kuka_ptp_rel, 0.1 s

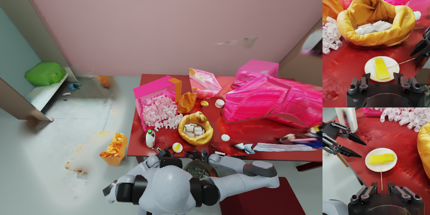R joints -126 -15 41 113 67 10 -12, 353 -217 43, 42 62 -67, 77 -63 -9, 23. L joints 61 -61 16 -118 -21 39 -5, 378 -90 56, 55 -63 -55, -76 -65 0, 55. Camera -79 45 1294, 62 0 -78, 2 -100 2

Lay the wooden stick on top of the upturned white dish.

R: PTP_REL {A1 -0.68, A2 -0.26, A3 0.34, A4 -0.17, A5 -0.21, A6 0.73, A7 0.14}
R: GRIP(17.0)
L: GRIP(54.1)
